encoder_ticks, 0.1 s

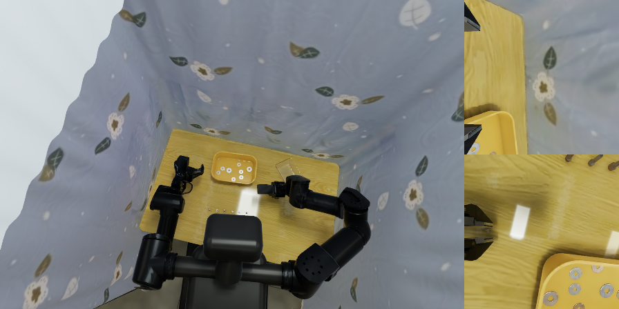R joints -64 -51 111 -103 -21 33 21, 368 -198 37, 13 25 -96, 98 9 16, 15. L joints 13 10 -1 -123 7 54 -6, 458 219 161, 80 -15 -58, -18 -98 1, 107. Camera 64 6 1420, 34 1 -94, 8 -100 2
1324,1467,3314,873,1814,2418,2286,15,2193,2164,2037,644,2126,2663,1976,107

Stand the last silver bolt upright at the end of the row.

1250,1476,3436,892,2064,2249,2345,15,2193,2164,2037,644,2126,2663,1976,107
